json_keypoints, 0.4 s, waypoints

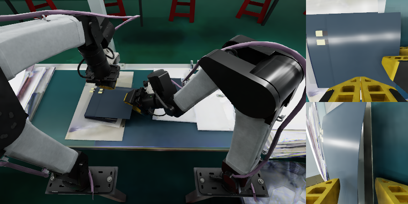R 271 101 36, 25 82 -52, -6 -52 -85, 40. L 284 166 126, 13 -2 -99, -11 -99 1, 0. Camera -84 -1 553, 58 2 -82, 2 -100 -1
{"right": {"points": [241.3, 2.8, 97.6, 272.9, 116.8, 61.4, 269.1, 85.7, 10.1]}, "left": {"points": [268.4, 168.0, 245.0, 282.7, 155.6, 126.1, 285.0, 175.5, 126.0]}}

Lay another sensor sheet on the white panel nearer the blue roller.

{"right": {"points": [244.8, 6.8, 102.8, 279.4, 120.6, 68.6, 275.8, 89.9, 16.4]}, "left": {"points": [267.9, 168.5, 244.7, 282.5, 156.1, 125.8, 284.9, 176.0, 125.7]}}
